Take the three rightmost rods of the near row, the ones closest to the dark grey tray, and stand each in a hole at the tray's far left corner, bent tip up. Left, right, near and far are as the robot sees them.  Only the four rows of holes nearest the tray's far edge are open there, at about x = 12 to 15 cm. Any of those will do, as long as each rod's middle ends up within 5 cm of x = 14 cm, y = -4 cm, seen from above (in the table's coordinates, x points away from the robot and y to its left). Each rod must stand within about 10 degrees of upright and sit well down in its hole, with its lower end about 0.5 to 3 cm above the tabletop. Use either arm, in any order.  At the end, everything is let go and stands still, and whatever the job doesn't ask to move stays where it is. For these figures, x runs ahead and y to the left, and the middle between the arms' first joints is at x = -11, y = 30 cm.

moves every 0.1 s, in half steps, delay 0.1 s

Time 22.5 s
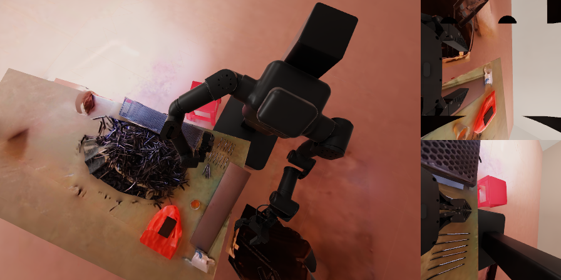C580 R502793312521576561595500468003e458688310 L539759149445554436423497564108e621725261

R499502496500500500510
R500502497500500500507
hold
hold
hold
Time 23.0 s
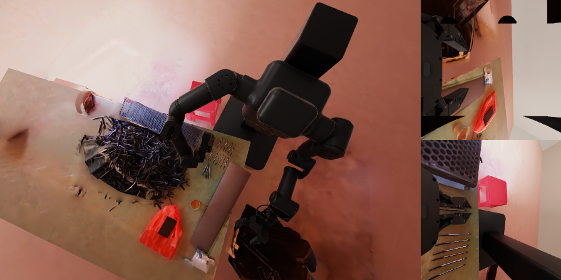C580 R502794311521576561595500468012e458688310 L539759149445554436423497564108e621725261

hold
R501488499
R500476500
R486478475499506501500
R473484451499514501500
R477492461499510501500
R479494465499508501500
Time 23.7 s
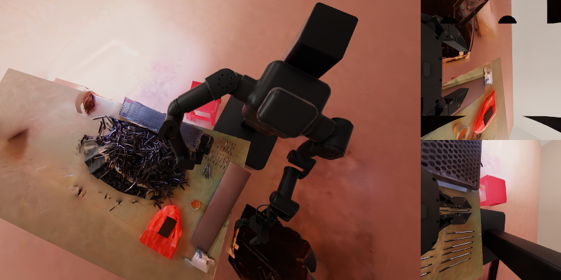C580 R500790307524576560593500463012e457686310 L539759149445554436423497564108e621725261

R481492465500510500500
R477494461499512501500
R487496476499506501500
R490496479499504501500
R490496479500506500500
